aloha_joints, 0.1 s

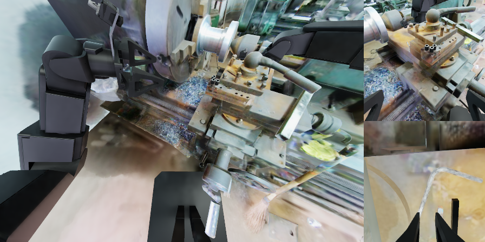R joints -87 43 107 -64 -87 38 59, 644 -286 1019, 5 19 -98, 85 -52 -6, 18. L joints 30 -32 -12 118 79 -27 -71, 481 101 1198, 29 -89 -35, -95 -31 -1, 100. Torso joints 16. Base. Camera 220 26 1376, 50 2 -87, 1 -100 -1
[0.524, -0.565, -0.210, 2.059, 1.370, -0.466, -1.233, 1.00, -1.521, 0.754, 1.867, -1.114, -1.510, 0.662, 1.030, 0.18, 0.016, 0.000, 0.000, 0.000]

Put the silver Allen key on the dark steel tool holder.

[0.524, -0.565, -0.210, 2.059, 1.370, -0.466, -1.233, 0.99, -1.516, 0.751, 1.866, -1.114, -1.510, 0.650, 1.022, 0.25, 0.016, 0.000, 0.000, 0.000]
